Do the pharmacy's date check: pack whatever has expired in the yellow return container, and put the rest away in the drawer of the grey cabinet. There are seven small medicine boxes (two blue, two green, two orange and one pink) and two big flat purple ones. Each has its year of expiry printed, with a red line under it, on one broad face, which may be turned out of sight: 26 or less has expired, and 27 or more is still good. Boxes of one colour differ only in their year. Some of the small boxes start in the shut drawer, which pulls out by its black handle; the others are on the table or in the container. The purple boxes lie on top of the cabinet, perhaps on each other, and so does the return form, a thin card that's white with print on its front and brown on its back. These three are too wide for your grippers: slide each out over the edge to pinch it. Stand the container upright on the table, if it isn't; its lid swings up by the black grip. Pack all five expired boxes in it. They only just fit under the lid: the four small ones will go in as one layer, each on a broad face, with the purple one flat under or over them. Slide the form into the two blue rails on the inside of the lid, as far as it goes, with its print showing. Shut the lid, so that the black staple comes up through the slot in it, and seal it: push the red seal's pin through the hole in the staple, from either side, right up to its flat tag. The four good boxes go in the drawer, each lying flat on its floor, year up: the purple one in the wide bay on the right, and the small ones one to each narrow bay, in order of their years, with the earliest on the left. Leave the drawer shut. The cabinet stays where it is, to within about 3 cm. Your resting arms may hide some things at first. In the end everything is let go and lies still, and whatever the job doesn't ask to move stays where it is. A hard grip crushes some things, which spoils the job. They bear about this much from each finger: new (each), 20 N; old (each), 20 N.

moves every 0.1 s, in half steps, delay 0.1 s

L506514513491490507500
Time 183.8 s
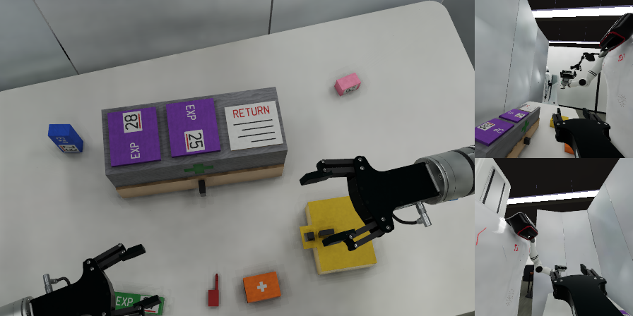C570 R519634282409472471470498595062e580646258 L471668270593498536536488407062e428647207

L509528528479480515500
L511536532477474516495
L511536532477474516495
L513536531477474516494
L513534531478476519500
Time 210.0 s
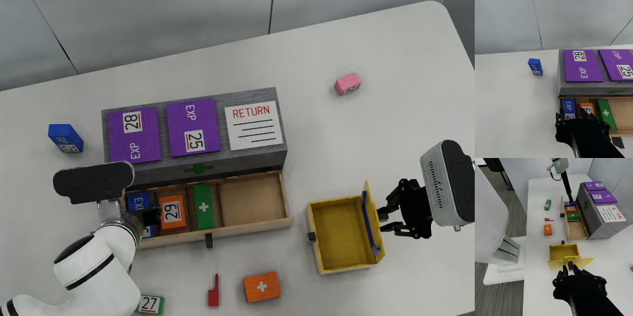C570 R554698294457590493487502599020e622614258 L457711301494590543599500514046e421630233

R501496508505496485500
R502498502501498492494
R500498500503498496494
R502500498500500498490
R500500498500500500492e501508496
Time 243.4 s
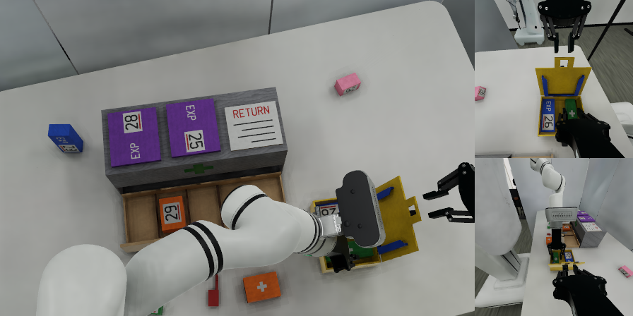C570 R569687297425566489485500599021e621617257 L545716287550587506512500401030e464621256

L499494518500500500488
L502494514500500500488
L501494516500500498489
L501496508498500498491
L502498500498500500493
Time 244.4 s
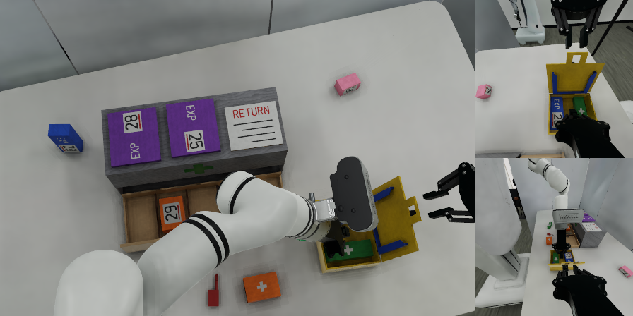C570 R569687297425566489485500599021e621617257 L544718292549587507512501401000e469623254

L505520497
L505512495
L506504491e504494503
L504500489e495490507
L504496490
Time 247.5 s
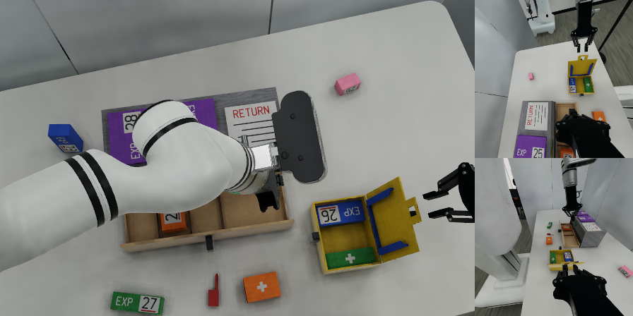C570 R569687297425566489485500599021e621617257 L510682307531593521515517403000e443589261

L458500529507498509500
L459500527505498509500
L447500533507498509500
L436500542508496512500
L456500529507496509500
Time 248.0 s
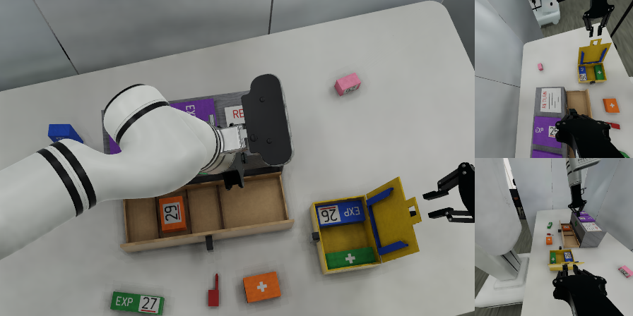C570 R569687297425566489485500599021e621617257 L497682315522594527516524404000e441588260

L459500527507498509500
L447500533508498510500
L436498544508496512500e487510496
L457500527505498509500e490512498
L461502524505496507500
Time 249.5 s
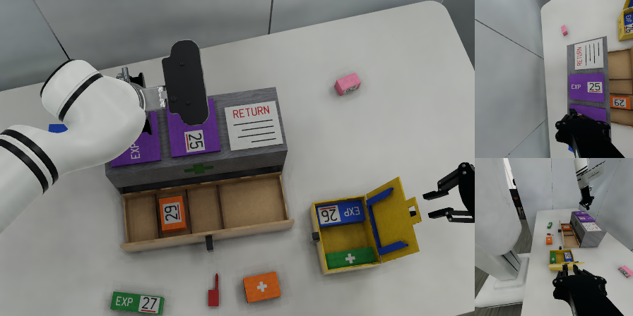C570 R569687297425566489485500599021e621617257 L462685338498590544514543411000e437593259

L479510515503498505500
L484508509
L484506509502500502500
L488506508
L491506507502500502500
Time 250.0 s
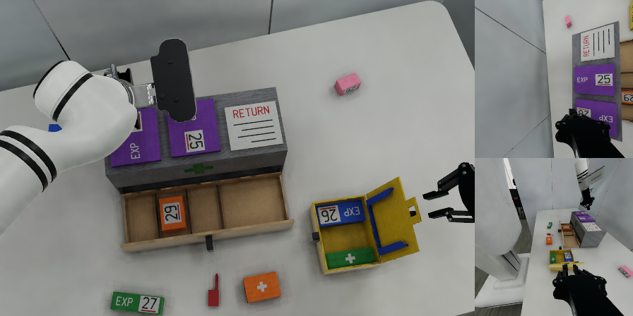C570 R569687297425566489485500599021e621617257 L457686341495589545513545412000e438595259

L491506505
L489506506502500502500
L489504506
L493504503
hold
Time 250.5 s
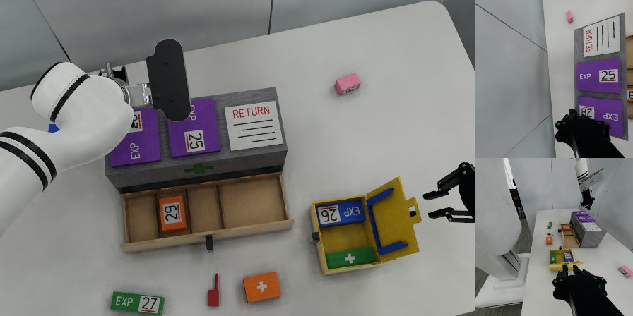C570 R569687297425566489485500599021e621618257 L455687342494588546512547412000e438596259

hold
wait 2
R497500504502502500500e500500498
R487498516506504503500e500504500
R476496534511506508500e495506503
R460492554514510513500e491510507
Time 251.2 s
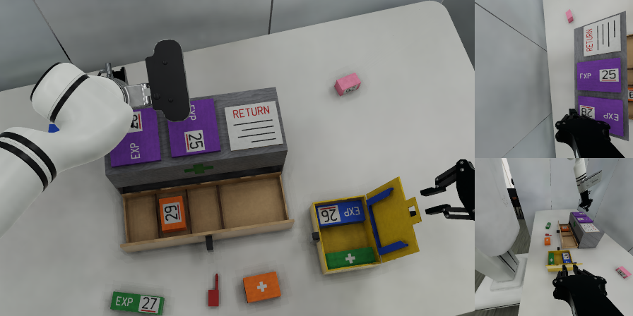C570 R567687299424565492487497599021e621618256 L455688342494588546512547412000e438597259

R447488570518512515500e489512506
R439482583523516518500e487514506
R435474594525522519500e487516502
R437468603523526520500e485518504
R444466610523530522500e480520509
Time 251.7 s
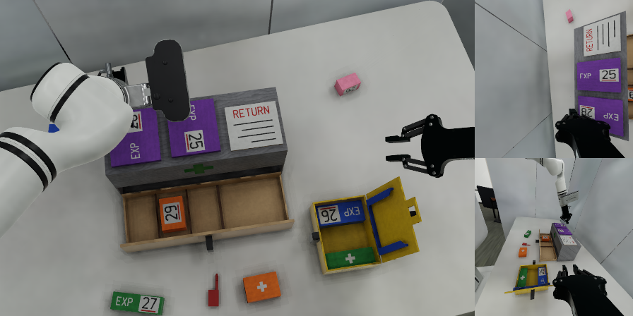C570 R552681323416550519507475597021e618622258 L455688342494588546512547412000e438597259

R449462615523532522500e478522508
R457460616519536522500e476522508
R470466615512540522500e476522508
R485474609509542520500e477522506
R498486603503546519500e477522506
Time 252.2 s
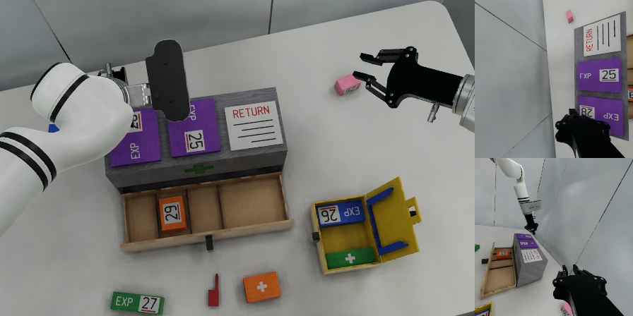C570 R544672351420530551541466585021e613626259 L455688342494588546512547412000e438597259

R506502592497546516500e475522506
R517522578492544513500e473522505
R522540563486542512500e473520505
R523558545480540511500e473520505
R520570528476536508500e475518504
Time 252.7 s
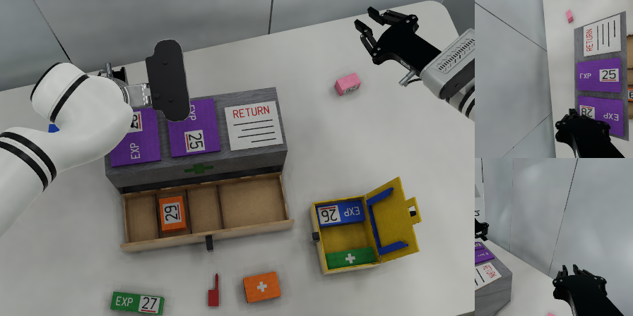C570 R549677372444526578575477562021e607632261 L455688342494588546512547412000e438597259

R514582511473532505500e475516504
R509588493469528503500e477516502
R503588480469524503500e479514502
R501584472472520499500e479512502
R494580464472516499500e482510501
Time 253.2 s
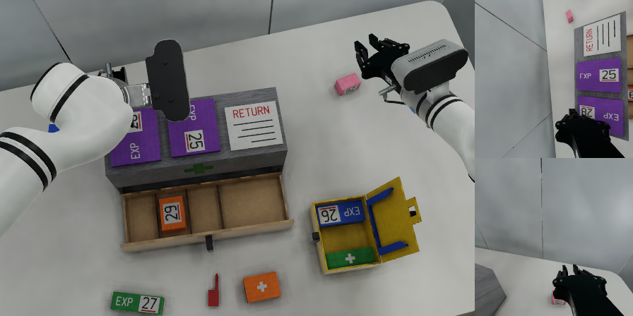C570 R553699372465546581590493543021e601636261 L455688342494588546512547412000e438597259

R492568464474512499500e484508501
R492554466477508502500e488508500
R491538472484506501500e490506500
R493522484492504501500e494504501
R493508493e496502501
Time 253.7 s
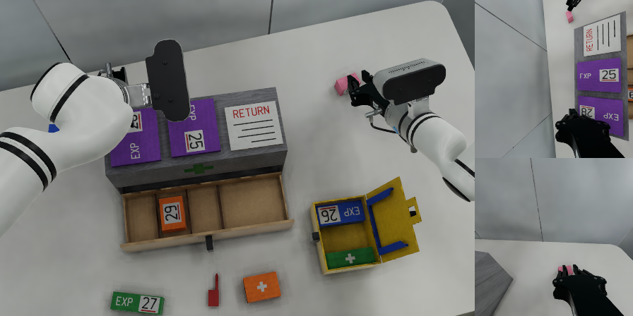C570 R553713364472561574594500535021e598637261 L455688342494588546512547412000e438597259

R496502497
hold
hold
hold
R498502500500500500536
R498502500500500500536
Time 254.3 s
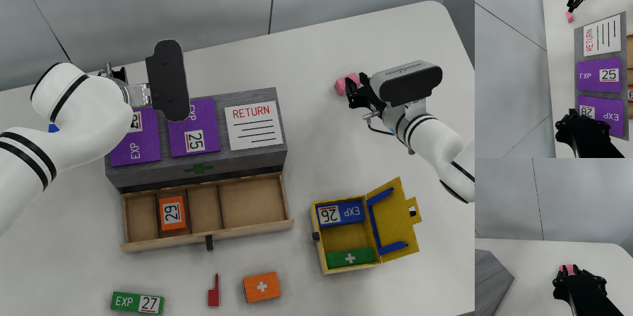C570 R552714364472561574593500536027e598637261 L455688342494588546512547412000e438597259

R498500500500500502523
R500498500500500502505
hold
hold
hold
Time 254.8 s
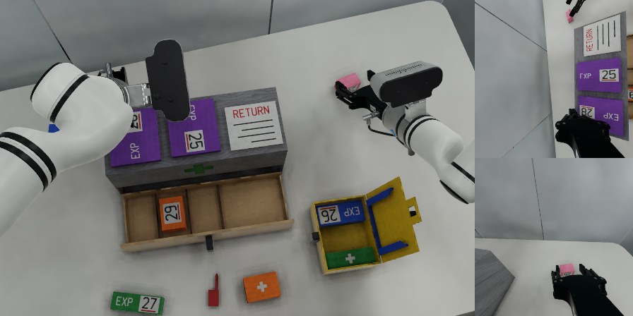C570 R552714364472562574593500536057e597638262 L455688342494588546512547412000e438597259

R498508502508494503500
R498518502513488504500
R495528495508490503500
R490524496504494503500
R486518500
R490524496
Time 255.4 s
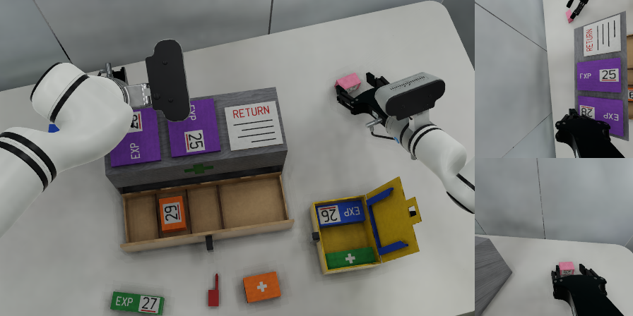C570 R553719364466556576591499541057e594638262 L455688342494588546512547412000e438597259

R490514498
R490504498500500502494
R492500499500500502494
R498502498500500500488
R498502498500500500488
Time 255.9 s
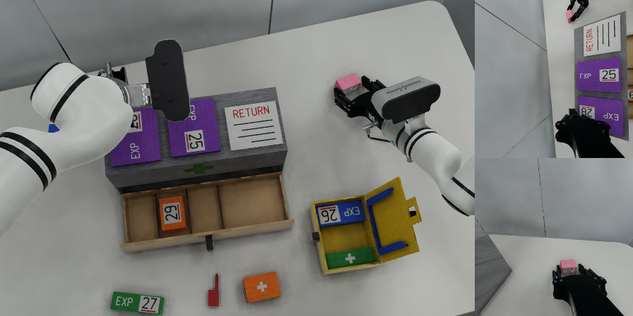C570 R552721364466556576591500541050e591639263 L455688342494588546512547412000e438597259

R498504498498500502488
R500504498498500500492
R502498502500500498495
R500498500500500500495
R502502498500500500495
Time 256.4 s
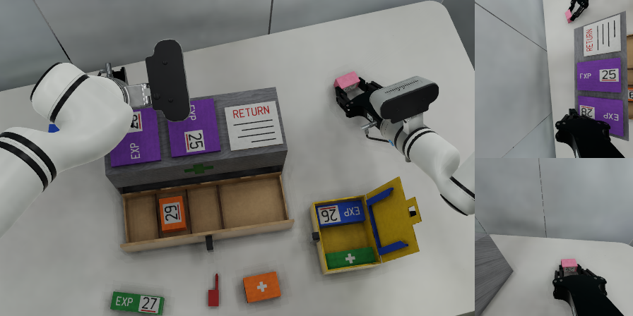C570 R551721364466556575591500541039e592639263 L455688342494588546512547412000e438597259

R502490498500500500506
R500476500
R506472503
R512474502
R508472499
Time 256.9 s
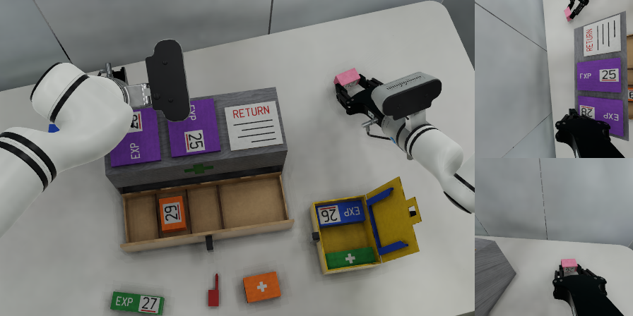C570 R550717364465556575591501542039e595638262 L455688342494588546512547412000e438597259

R508472501
R510474502
R508480501
R506490501
R504498501
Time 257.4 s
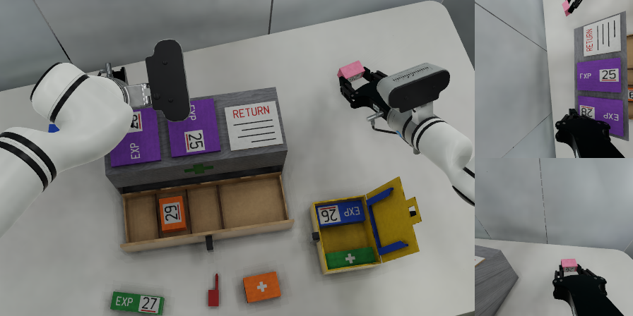C570 R551711364465556575591500542039e601636261 L455688342494588546512547412000e438597259

hold
hold
R498488502497496495500
R495476503494492489500
R494464511495492485500
R496466511495492485500
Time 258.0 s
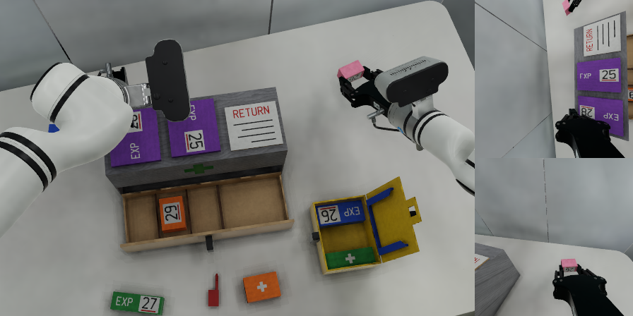C570 R550708364466561571589496545039e603629265 L455688342494588546512547412000e438597259

R499476508497494491500
R499474506496492489500
R495476495491488482500
R491460505493488483500
R494466497491486480500
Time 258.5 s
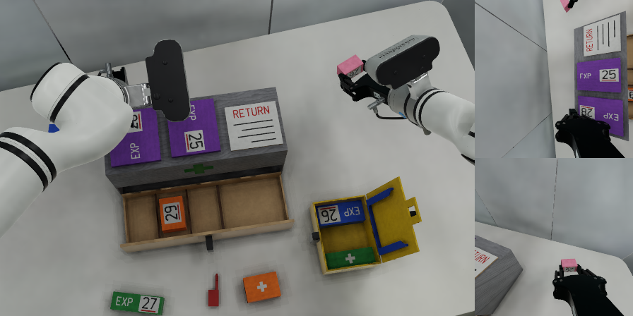C570 R549703362468570564584490553039e603617274 L455688342494588546512547412000e438597259

R494474487490484478500
R491474492493488483500
R492482488495490485500e492476509
R496492477493490484500e497488504
R501500470489490484500
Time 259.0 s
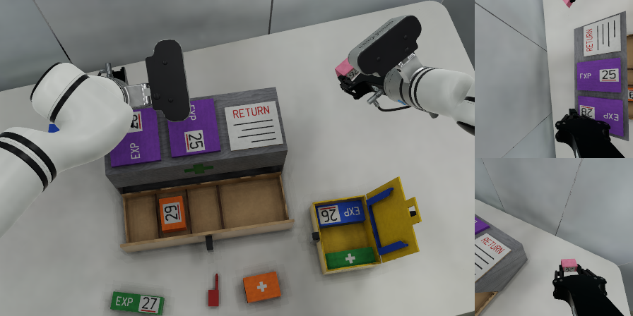C570 R548699359474579555574480564039e599602281 L455688342494588546512547412000e438597259

R503498482494492489500
R495494485496492489500
R498500475493490484500
R495496473491488484500e491498505
R498496479494492489500e496506501
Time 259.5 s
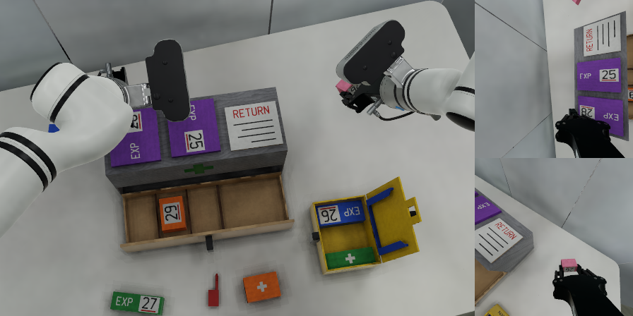C570 R548699352481586547565476572039e596599283 L455688342494588546512547412000e438597259

R501506474492494488500
R499506469491490484500
R491500470491488484500
R492500478492490488500
R494500477492490486500
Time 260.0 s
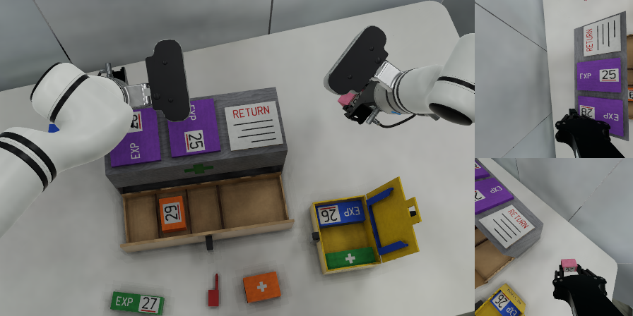C570 R548699346488591539556474578039e593597284 L455688342494588546512547412000e438597259

R497500473493490484500
R491500468491488484500e479506506
R494500475492490488500e485510504
R496502475492490488500
R499502471491488484500
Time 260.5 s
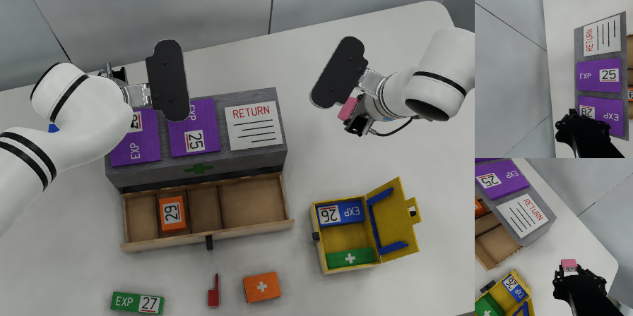C570 R548699340497595532546473585039e589597285 L455688342494588546512547412000e438597259

R491500470491488482500
R492500476494492487500
R492500476494490489500
R497502471491488484500
R495502469489488484500
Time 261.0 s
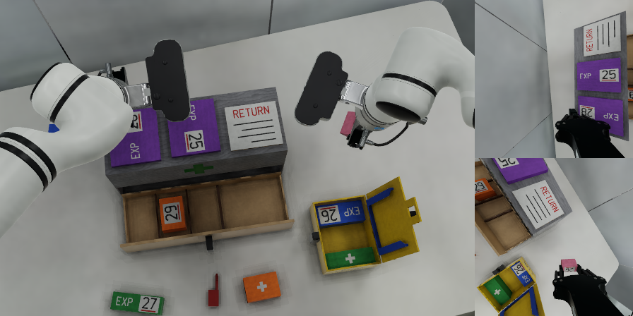C570 R548699333508596525534473590039e582596287 L455688342494588546512547412000e438597259

R492500476492490488500e477512502
R494500477494490489500e478514500
R499504469491488484500
R498502467491488482500
R492500476494492489500
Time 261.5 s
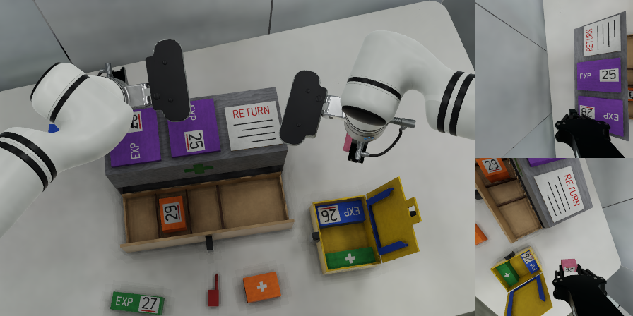C570 R548699327519596519523477595039e575598287 L455688342494588546512547412000e438597259

R494500475492490488500
R499500473491488484500
R494502466491488484500
R493502472492490486500
R496504475494492489500
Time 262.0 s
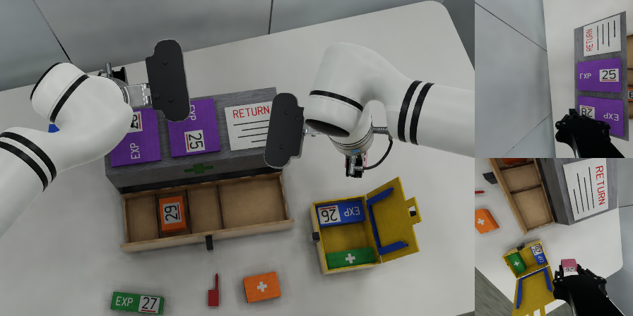C570 R548699320529595514512482598039e566599287 L455688342494588546512547412000e438597259

R497506471494492489500e481520495
R498508467492490488500e481522495
R502510466492490488500
R501506470494492489500
R499506473496492489500
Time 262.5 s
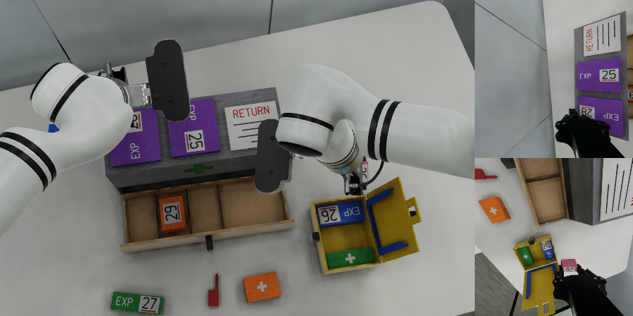C570 R548701313539592511503487599039e560603285 L455688342494588546512547412000e438597259

R499508471493492491500
R499510469493492491500
R501510472495494491500
R499510469495494491500
R501508472495492491500e486524489
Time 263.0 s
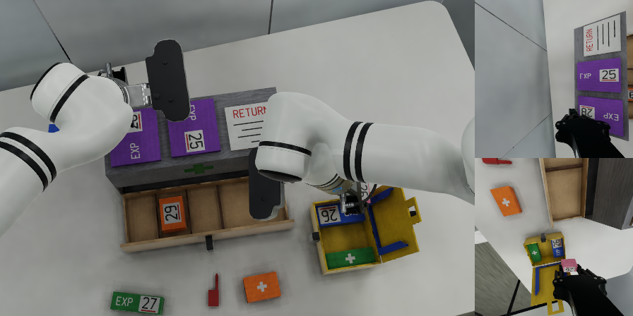C570 R548703306545589510497491600039e556606284 L455688342494588546512547412000e438597259

R498506479495494493500e491522492
R502508478495496493500
R502508478497496495500
R502508478497496495500
R503506482497496495500
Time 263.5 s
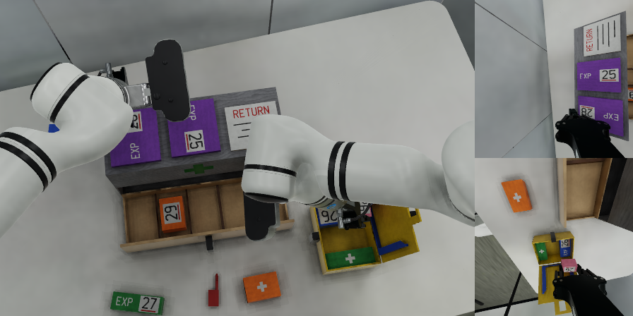C570 R548704301549587509492494600039e553609282 L455688342494588546512547412000e438597259

R501506484497496495500
R501506484
R500506486499496496500
R500504488499496496500
R500504488
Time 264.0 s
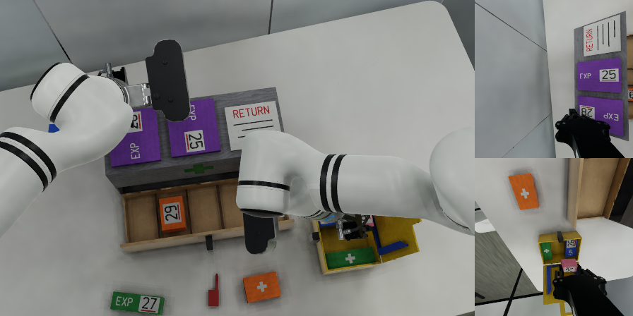C570 R549706297552585508490496599040e551611281 L455688342494588546512547412000e438597259

R500504490498498498500e497514493
R502504490e495516493
R502504488497498495500
R500504490
R498504489
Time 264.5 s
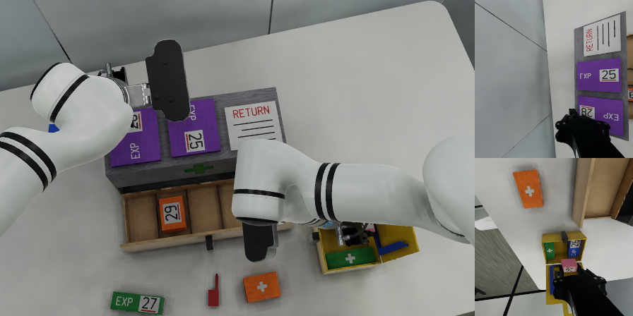C570 R549707295554584508488498599040e550613280 L455688342494588546512547412000e438597259

R500502490498496498500
R502502490
R500504490
R500504490498498498500
R502504490
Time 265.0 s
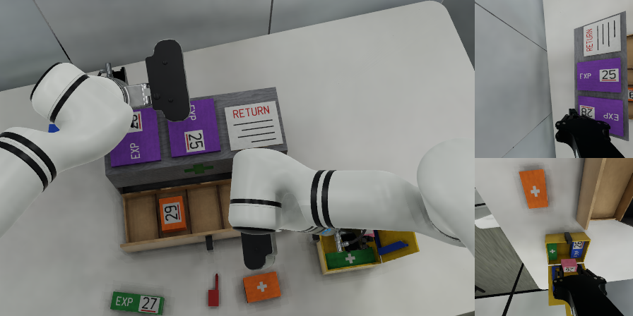C570 R549707293555583508487499599040e550614279 L455688342494588546512547412000e438597259

R501502492498498498500
R501502494
hold
hold
hold
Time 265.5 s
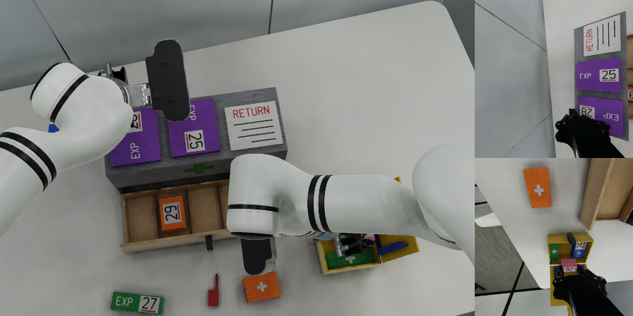C570 R550708292556583508486500599040e549615278 L455688342494588546512547412000e438597259

R502510500
R506518501
R504526499
R502528498
R500528498
R500526498
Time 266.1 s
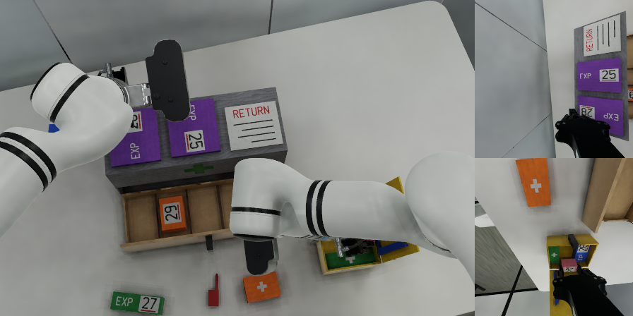C570 R551713293556582508486499599040e548618277 L455688342494588546512547412000e438597259

R503518496
R507512497
R504506499498498500514
R502502500498500500506e503510496
hold
